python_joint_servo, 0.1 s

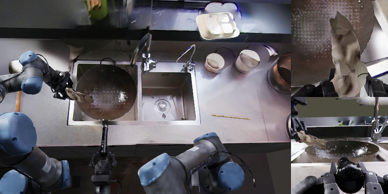R joints 24 -138 -93 -130 24 180, 158 117 259, 100 -1 0, -1 -100 0, 36. L joints -79 -103 -118 -67 68 120, 446 298 268, -21 -43 -88, -95 31 8, 42. Camera 0 0 1396, 36 -9 -93, -4 -100 8
right.servo_j([0.424, -2.412, -1.619, -2.267, 0.425, 3.136])
right.gripper.move(0.036)
left.servo_j([-1.387, -1.803, -2.064, -1.164, 1.178, 2.101])
left.gripper.move(0.042)

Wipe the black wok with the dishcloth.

right.gripper.move(0.000)
left.servo_j([-1.446, -1.825, -2.086, -1.075, 1.153, 1.889])
left.gripper.move(0.002)
